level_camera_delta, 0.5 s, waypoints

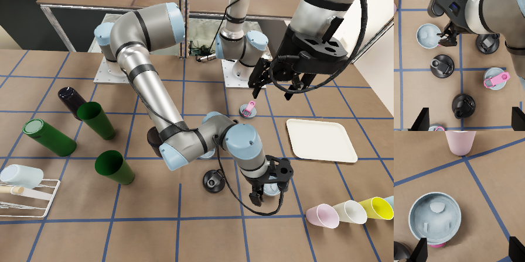R 274 596 117, 49 85 -19, -37 1 -93, 88. L 222 335 305, -3 99 -14, -100 -4 -2, 88. Camera 709, 5 86 50, 100 -6 0

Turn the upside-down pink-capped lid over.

R508506502499498499500
